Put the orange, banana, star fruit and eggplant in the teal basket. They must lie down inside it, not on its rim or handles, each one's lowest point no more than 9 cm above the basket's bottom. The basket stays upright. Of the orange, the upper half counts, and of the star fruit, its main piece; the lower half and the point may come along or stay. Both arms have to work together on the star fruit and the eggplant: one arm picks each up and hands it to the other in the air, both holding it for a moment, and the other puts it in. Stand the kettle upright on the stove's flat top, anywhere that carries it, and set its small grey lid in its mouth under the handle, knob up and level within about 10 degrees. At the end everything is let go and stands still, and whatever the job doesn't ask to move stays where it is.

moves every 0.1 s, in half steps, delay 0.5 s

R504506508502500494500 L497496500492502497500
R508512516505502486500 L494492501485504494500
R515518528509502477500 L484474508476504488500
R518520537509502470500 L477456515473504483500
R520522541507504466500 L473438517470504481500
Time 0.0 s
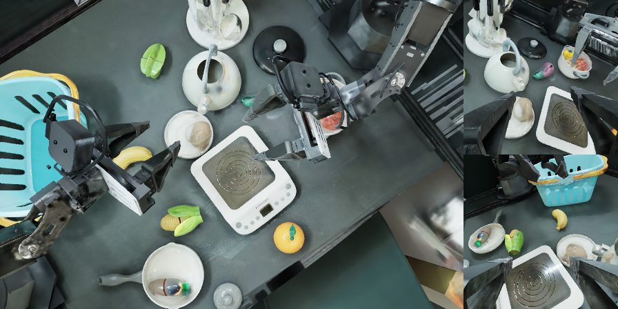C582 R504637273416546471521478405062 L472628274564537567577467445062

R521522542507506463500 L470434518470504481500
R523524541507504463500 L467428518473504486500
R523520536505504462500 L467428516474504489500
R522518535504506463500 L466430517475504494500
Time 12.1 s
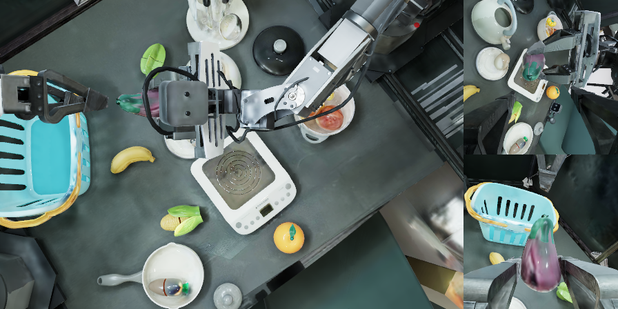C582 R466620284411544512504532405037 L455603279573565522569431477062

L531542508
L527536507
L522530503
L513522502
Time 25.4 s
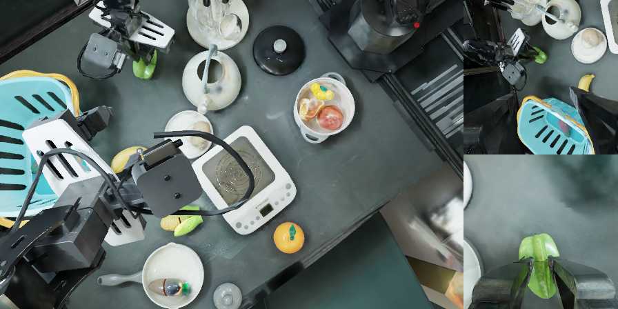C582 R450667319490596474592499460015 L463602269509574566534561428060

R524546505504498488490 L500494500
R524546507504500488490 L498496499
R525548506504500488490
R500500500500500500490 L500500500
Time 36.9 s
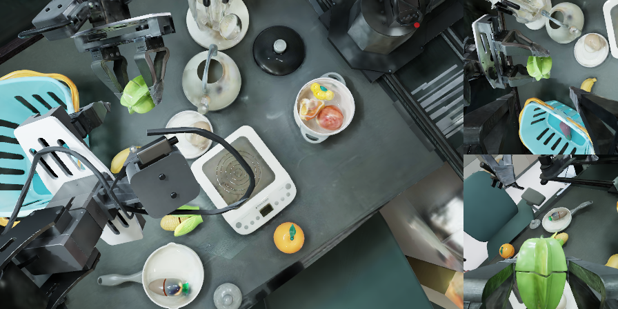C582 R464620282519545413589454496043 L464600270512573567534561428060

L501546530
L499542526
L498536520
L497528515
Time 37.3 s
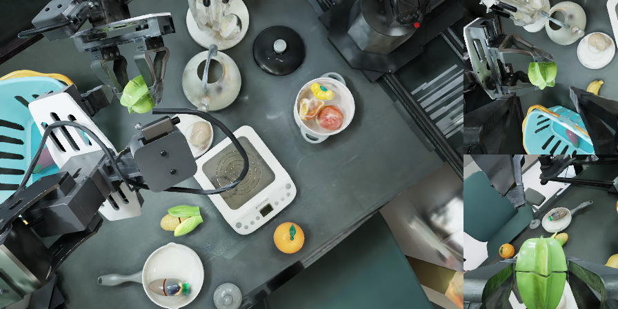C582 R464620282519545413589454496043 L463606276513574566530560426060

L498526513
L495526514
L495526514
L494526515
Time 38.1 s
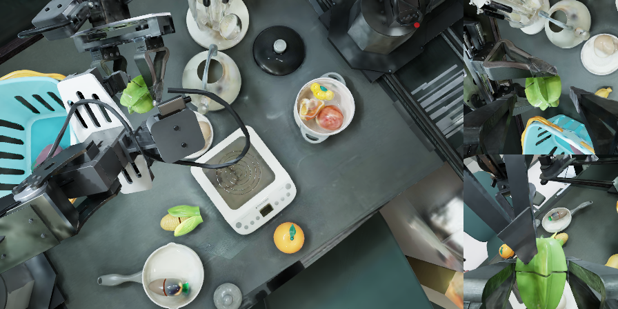C582 R464620282519545413589454496043 L464615284513575565528560425060

L493514503498500503460
L494512501499500502460
L493512503498500503460
R502502497 L490510503499498502463
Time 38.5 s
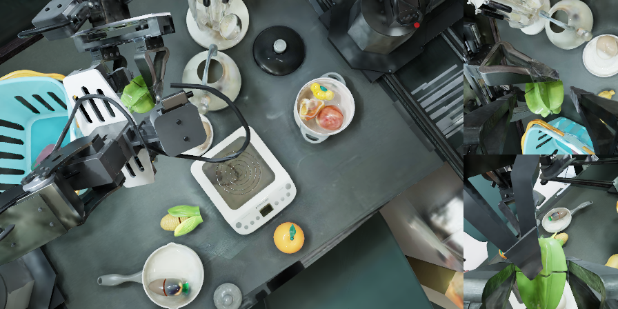C582 R464620282519545413589454496043 L465616285513575565528560425060

L492508501497496500463
R502500497 L493508503497496500464
R502500497 L493506503
L493506503
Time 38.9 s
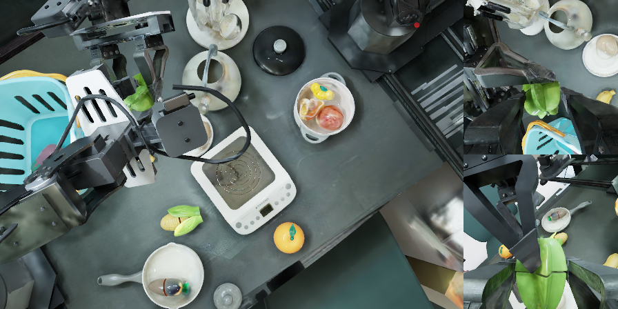C582 R464620283518545413589454495042 L465617285514575565527561425038

L493504503
L493504503
R502500497 L496504502
R502498497 L496504502
L496506502
L496504502
L496504502
L496504502
R502500497 L496504502
L496504502
L496504502
R501500498500498500516 L496504502
R501500498500498500516 L495504504
R501498498500498500514 L493504503
L497502500500500500469
L499504502500500503470
L497504500500500503470
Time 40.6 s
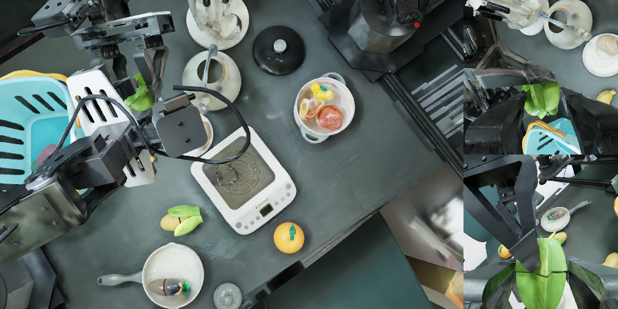C582 R464620283518546413589454495043 L465617285514575565527561425037

R496502502
R493490524 L496486485
R490480545 L494470471
R493476571508502503493 L490452451498500499490
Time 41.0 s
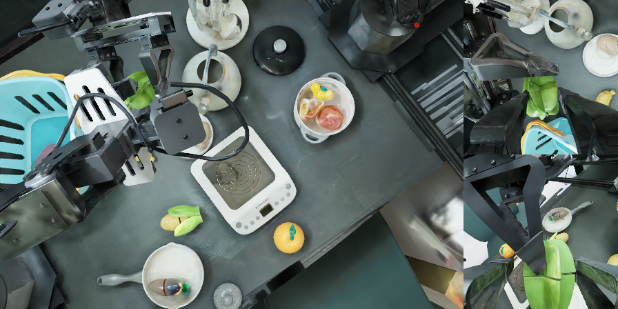C582 R464620282519545413589454496059 L464618286513575565528560425031

R498480596515504503492 L483442434495498497490
R496488610518506503493 L482448433492498497490
R502494597521508508487 L473488461490496493490
R514514564528508513490 L470510494490496486490
R525530537531502512494 L462526512487494484490
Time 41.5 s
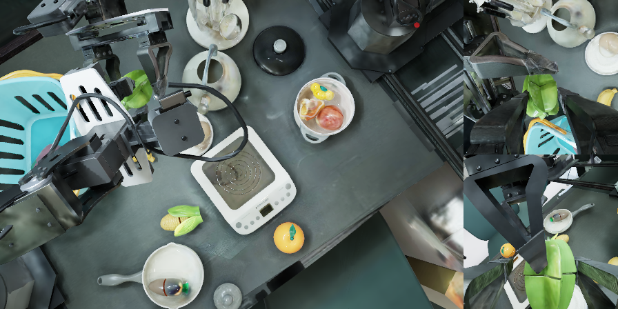C582 R464617283521545413590456499059 L464614284513574566528562426032

R528538533532502510500 L449518513488492482490
R528540533532502510500 L441508507490492483490
R530542534532502510500 L439502503490494483490
R530540534533502512500 L438500500490496483490
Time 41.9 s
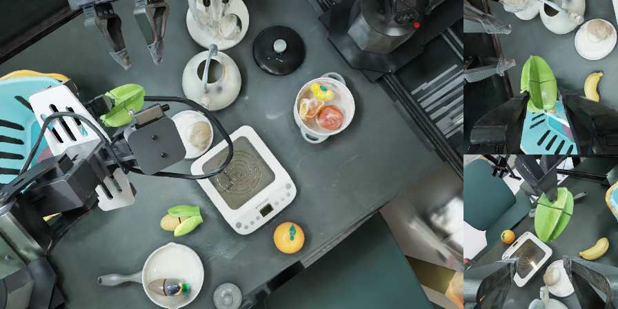C582 R465616296519553417591459494046 L458613277509579561532556423031

R530542534533502512500 L437500502490494483490
R532544535532502510500 L439500503492494484490
R531544536532502510500 L438502505490494486490
R531544536532502510500 L438504505490494486490
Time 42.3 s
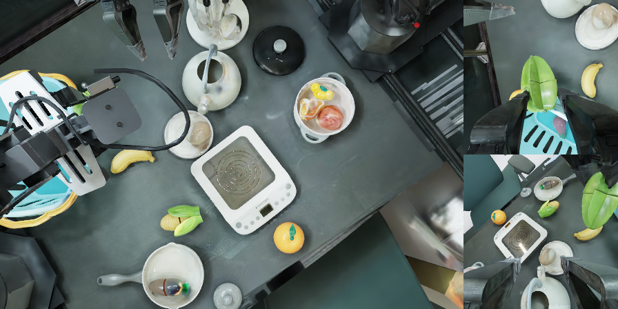C582 R470620301514569429594469488043 L444620280510585552545543422031

R529542538532502510500 L438504505489494485490
R531544536532502510500 L445518508490492483490
R529544538532502510500 L453530508490492483490
R528542537532502510500 L460538508489492485490
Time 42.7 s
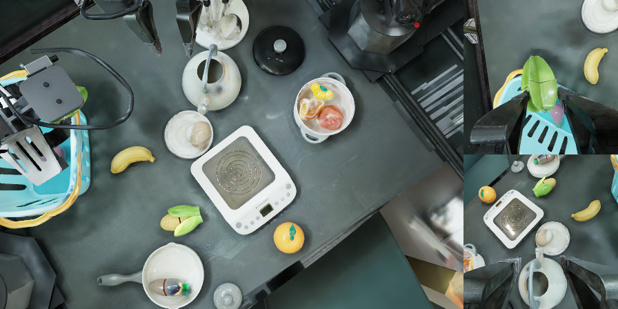C582 R476624304508581442597479484043 L430623282513588545553532422031

R524538532527502507500 L472548512490492486490
R521534529524504505500 L484560513490492486490
R517532527520504502500 L492564511489496487490
R510526524514504500500 L496568512493498490490
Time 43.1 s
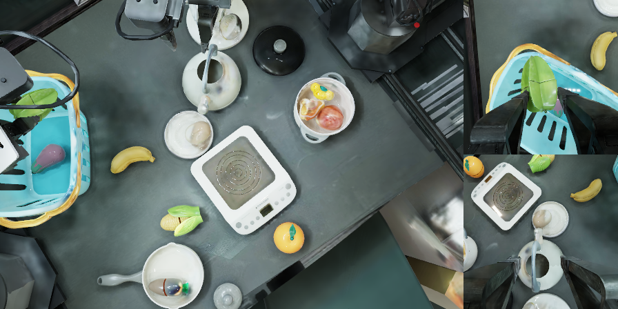C582 R481629308501590456598490483043 L416628283516591537562520424031

R503522520508504499500 L499570512494498491490
R502518518506504499500 L506558509497500493490
R503518517504504498500 L509548509
R503518517505504496500 L511540508502504497490
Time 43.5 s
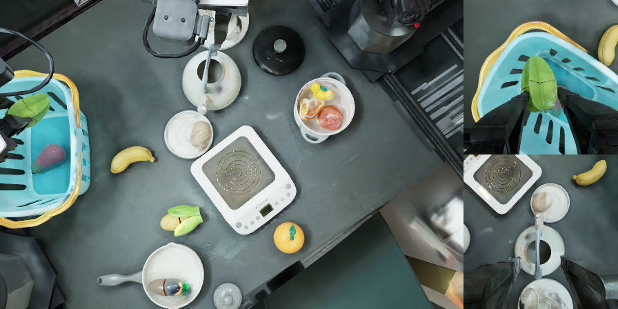C582 R484632310497595468598498482043 L410639284521593530569508428031

R500518517505504496500 L511536508
R500516514504504498500 L511528508504504498490
R499512509 L511516508506506499490
R500510507 L513512506504506501490
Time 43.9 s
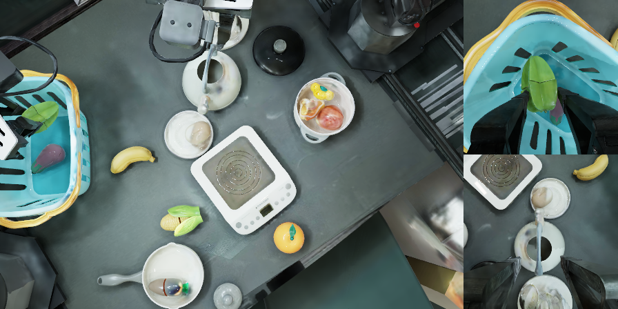C582 R485632311496595469598499482043 L407651285523594526572501431031

R499506504 L513510506504506501490
R500506503 L513510506504506501490
L514512505504506501490
L513510506506508499490
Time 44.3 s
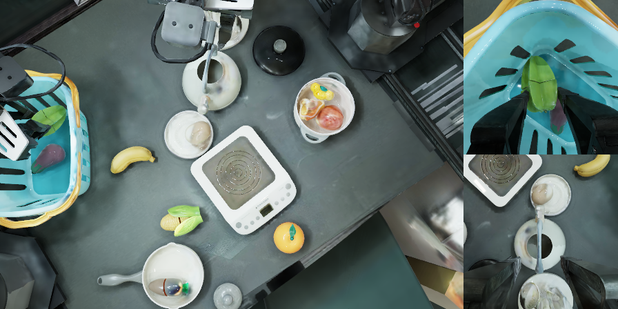C582 R485634312496596471598499482043 L407658285524594526573500432031

L514512505506508499490
L513504506506506499490
L513498506504506501529
L513496506504506501529
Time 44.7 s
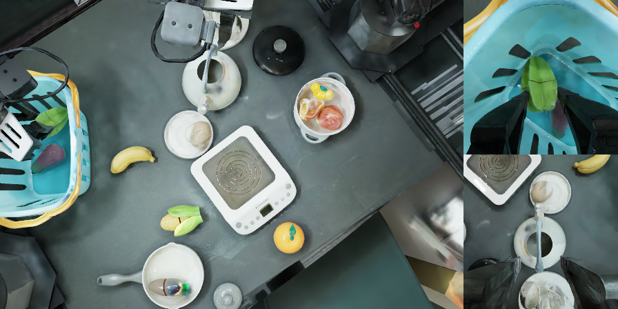C582 R485635312496596471598498481043 L407660285524594526574500432031

L513494506504506501524
L513494506504508501505
L513494506504508501500
L513494506504506501500
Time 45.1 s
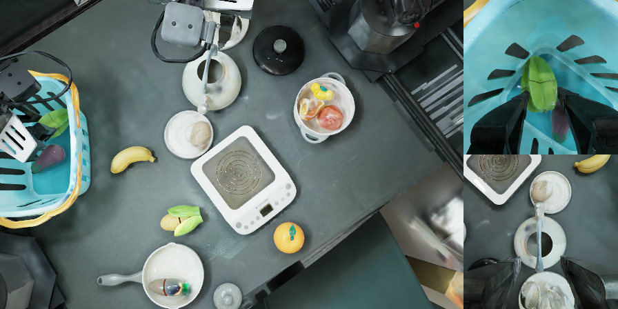C582 R485635312496596471598498481043 L407663285524594526573500432035

L510494507
L508494506
L504496505
L502496504
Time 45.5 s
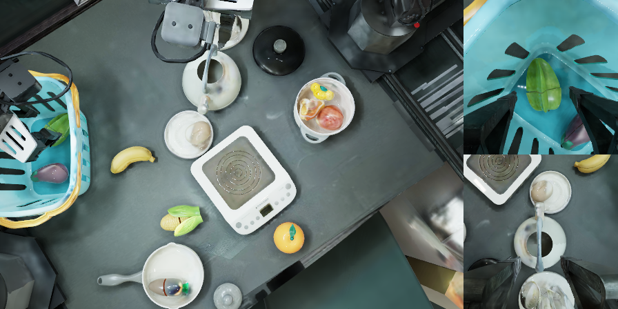C582 R485635313496596471598498481043 L407663285524594526573500431059

L500498503
hold
hold
hold
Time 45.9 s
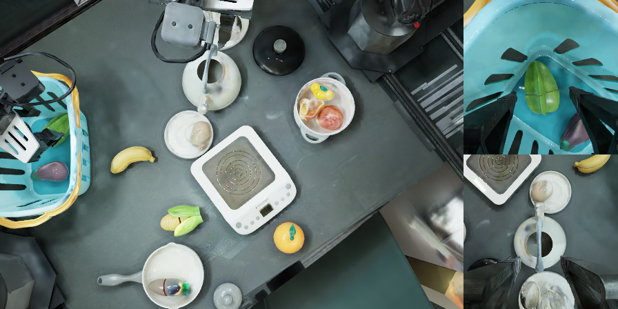C582 R485635313496596471598498481043 L408662285524593526572501430059

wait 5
L500478500
L500456500
L500430500
L504418498
L504420498500502500500
L518426488498508506491
L533430482496512509491
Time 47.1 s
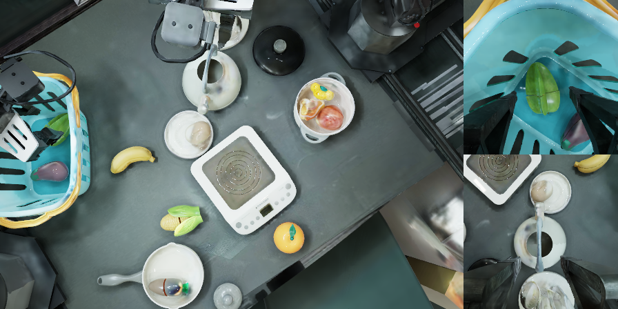C582 R485635313496596471598498481043 L408661286524593526571501430059

L541434477496516509495
L553448474496516509500
L562460471496516509500
L570468471495516511500
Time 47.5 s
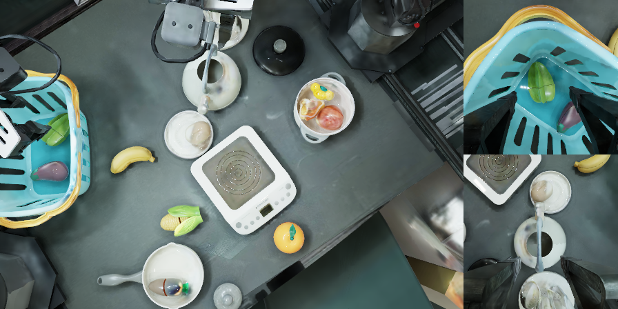C582 R485635313496596471598498481043 L409647285524594525570501429056

L572480471492518511500
L572490471492518511500
L571496469494518513500
L565518475492518514500
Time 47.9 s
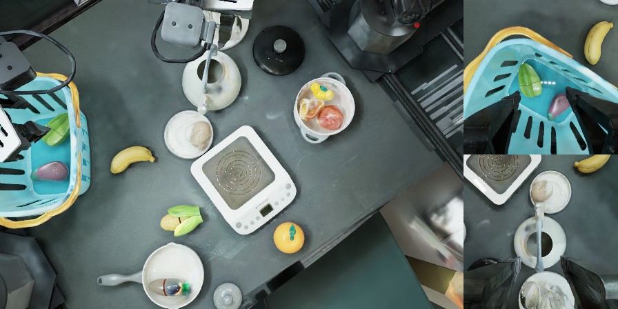C582 R485635313496596471598498481043 L419637281520596520562503422051

L558542477491520516500
L548552480492520514500
L534556487494516513500
L522552493496512509500
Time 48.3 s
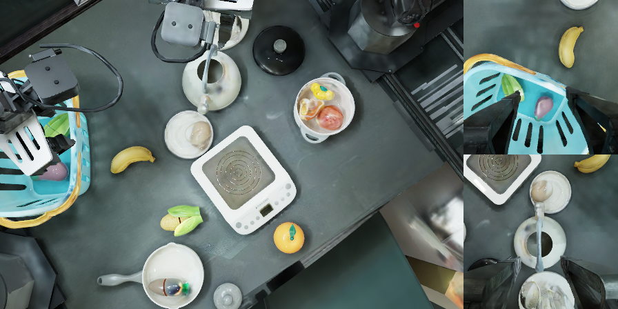C582 R485635313496596471598498481043 L432635275516598514552504415051

L515548496497510508500
L508544496495508507500
L505540493495506507500
L499526492497504505500
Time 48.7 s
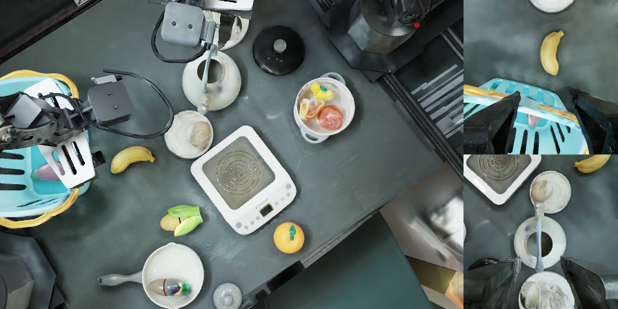C582 R485635313496596471598498481043 L441643271509599507541503409051

L497522490497504505500
L496522492497504505500
L497526490497504505500
L499524492497504505500
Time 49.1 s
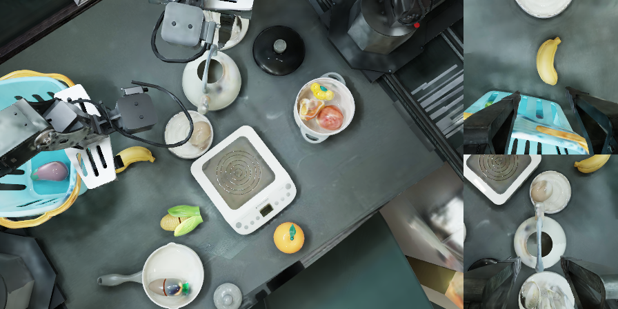C582 R485635313496596471598498481043 L444649272506600506536503407051

L497524493497504505500
L497524493497504505500
L495518494
L495510494
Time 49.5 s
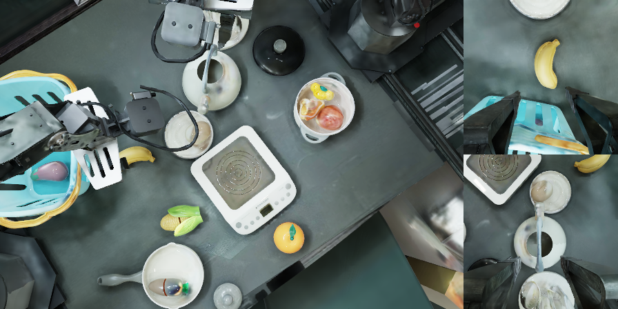C582 R485635313496596471598498481043 L445652271505600505534503406051

L493506493
L493508493
L493508493
L493506493
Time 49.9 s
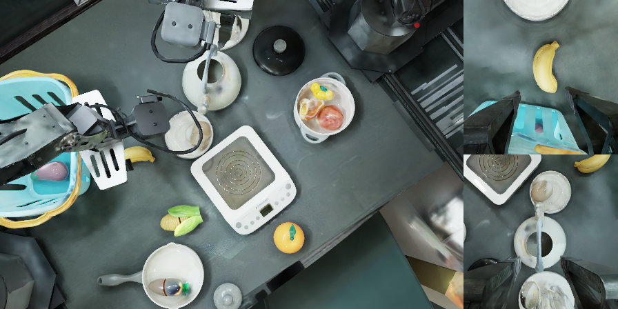C582 R485635313496596471598498481043 L446655271504600504532503405051

L493504495
L495504497
hold
hold
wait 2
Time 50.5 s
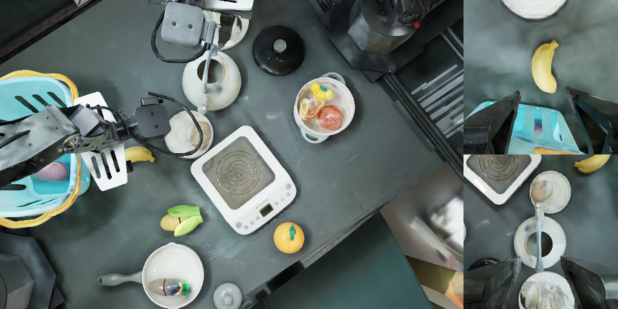C582 R485635313496596471598498481043 L445656270503600503532502405051

R498520499 L503516500501498498500
R500542497 L506534499502498497500
R501558496 L506548499
R500558493 L506552499502500497500
R502544494 L504540498
R501536491 L503534500
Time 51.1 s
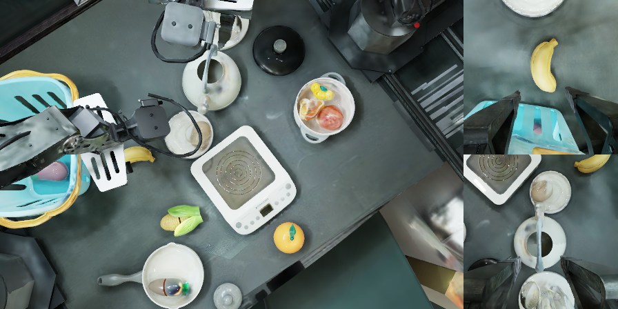C582 R485635313496596471598498481043 L445657270503600503532502405051

R503530490 L503530500
R504528491 L500530500
R504522491 L500524500
R505514493 L500520500
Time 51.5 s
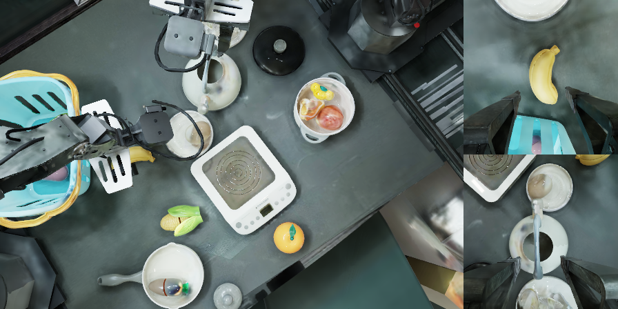C582 R485643313496596471598498479043 L446664270504600505531503405051

R505508493 L499518502
R505506493 L499520502
R506504492 L497518500
R505504493 L500516500
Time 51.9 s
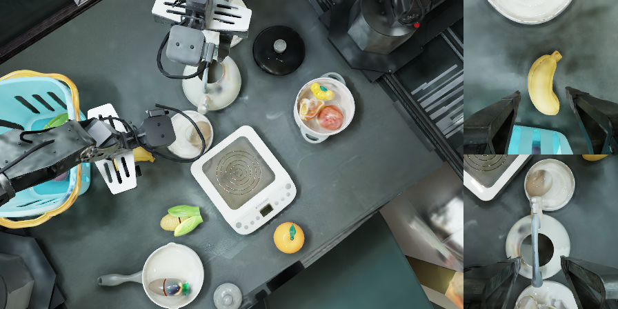C582 R484648312496596471598498479043 L446669270505600505531503405051

R503504495 L498510499
L498506499
R501500498500500500460 L498504499499498502460
R500500500500500500460 L500502500500498500460
